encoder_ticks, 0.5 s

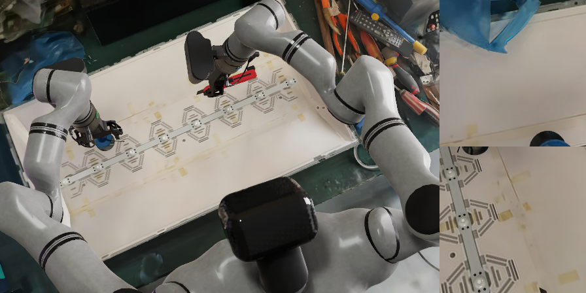R joints 71 110 -99 -34 -124 -73 124, 444 -32 68, 9 30 -95, 98 -22 3, 31. L joints -56 -90 114 54 117 87 -206, 400 236 76, -1 0 -100, -8 -100 0, 61. Camera 15 89 1260, 23 -8 -97, -33 -94 0
2852,3295,927,1665,643,1214,3464,31,1412,1026,3349,2661,3380,3038,-292,61

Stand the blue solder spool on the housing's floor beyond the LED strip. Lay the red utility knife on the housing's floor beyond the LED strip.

2767,3161,955,1321,682,985,3607,31,1445,1192,3267,2854,3286,3199,-332,62
